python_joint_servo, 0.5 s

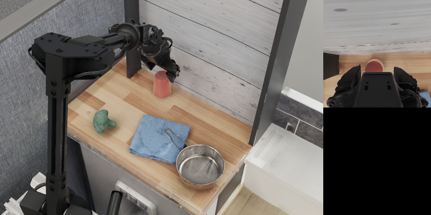R joints 18 23 10 -10 37 24, 399 107 79, 40 1 -92, 0 -100 -1, 55. Camera -163 -340 771, 51 41 -75, 62 -78 0
arm.servo_j([0.307, 0.393, 0.168, -0.170, 0.637, 0.416])
arm.gripper.move(0.055)

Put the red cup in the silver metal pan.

arm.servo_j([0.323, 0.465, 0.165, -0.205, 0.571, 0.453])
arm.gripper.move(0.056)
